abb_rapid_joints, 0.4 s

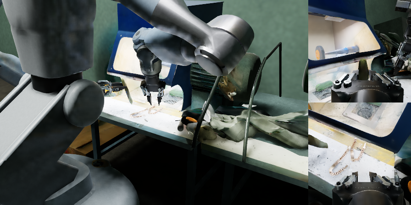R joints -43 31 -29 129 86 -40 52, 332 -135 73, 41 20 -89, 44 -90 0, 29. L joints 70 -45 21 -96 -11 -38 -11, 337 28 113, 71 -71 5, -70 -71 -12, 26. Camera -551 -756 516, 76 54 -38, 58 -82 0
T_ROB_R: MoveAbsJ [-43.0,30.9,-28.9,129.1,85.8,-40.3,51.8], vmax, fine, tool0;
T_ROB_R: g_MoveTo 28.6;
T_ROB_L: MoveAbsJ [70.0,-44.9,21.3,-96.0,-11.3,-38.4,-11.2], vmax, fine, tool0;
T_ROB_L: g_MoveTo 25.5;

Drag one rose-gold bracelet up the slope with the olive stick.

T_ROB_R: g_MoveTo 28.5;
T_ROB_L: MoveAbsJ [70.8,-45.6,19.9,-92.2,-13.3,-40.6,-8.9], vmax, fine, tool0;
T_ROB_L: g_MoveTo 0.0;
